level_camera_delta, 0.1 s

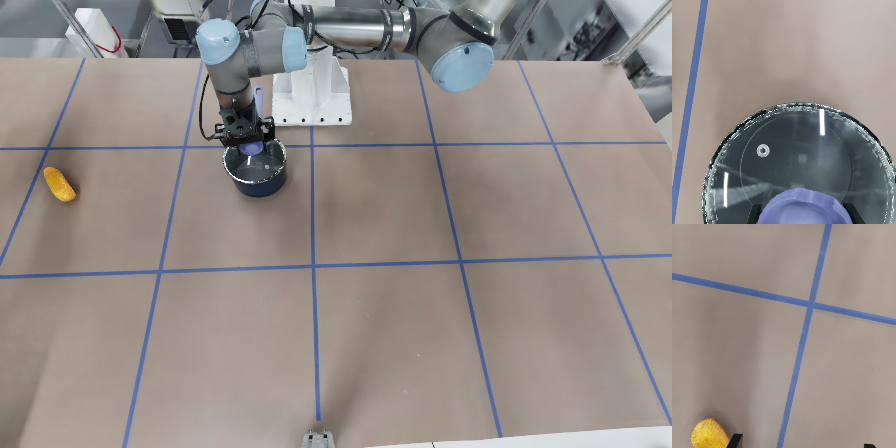R -814 631 328, -7 99 8, -98 -6 -19, 87. L -192 689 537, 1 100 0, -98 1 -22, 63. Camera 808, 4 91 42, 100 -4 0

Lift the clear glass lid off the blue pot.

L500500500500500500459
